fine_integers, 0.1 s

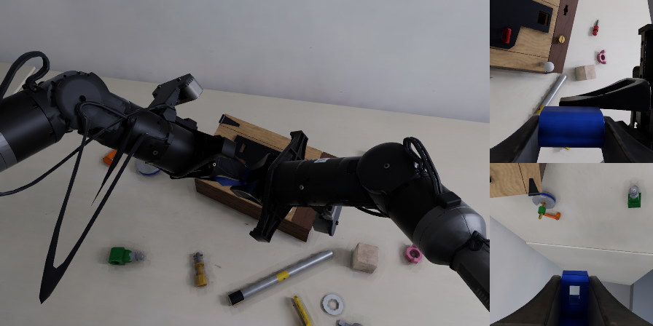R 307 -2 236, 22 77 -59, -97 18 -13, 18. L 305 26 266, 25 -65 -72, -22 -76 61, 44. Camera 9 -63 697, 59 12 -80, 20 -98 0
30703,-244,23633,-15102,17056,6145,1784,30520,2577,26604,24108,-1635,4111,4389

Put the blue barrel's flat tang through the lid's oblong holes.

30709,-251,23649,-15099,17053,6144,2982,30521,2577,26604,24112,-1638,4117,0
